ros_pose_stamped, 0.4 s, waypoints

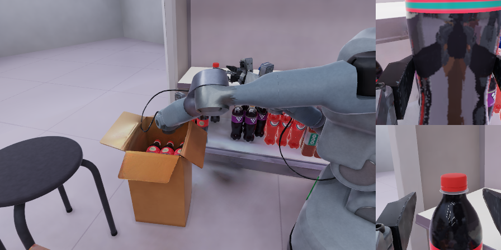R 507 -19 477, 95 -29 8, -29 -96 0, 56. L 556 -42 324, -9 -100 3, -100 9 1, 58. Camera 7 821 769, 55 -66 -51, -77 -64 0
right_pose: {position: {x: 0.5071, y: -0.0194, z: 0.4772}, orientation: {x: 0.670, y: -0.099, z: 0.728, w: 0.109}}
right_gripper: {position: 0.0563}
left_pose: {position: {x: 0.5558, y: -0.0418, z: 0.3243}, orientation: {x: 0.471, y: -0.512, z: 0.482, w: 0.532}}
left_gripper: {position: 0.0583}

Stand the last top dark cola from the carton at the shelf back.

right_pose: {position: {x: 0.5256, y: -0.0278, z: 0.4794}, orientation: {x: 0.670, y: -0.100, z: 0.728, w: 0.109}}
right_gripper: {position: 0.0571}
left_pose: {position: {x: 0.5586, y: -0.0420, z: 0.3311}, orientation: {x: 0.466, y: -0.511, z: 0.488, w: 0.532}}
left_gripper: {position: 0.0178}
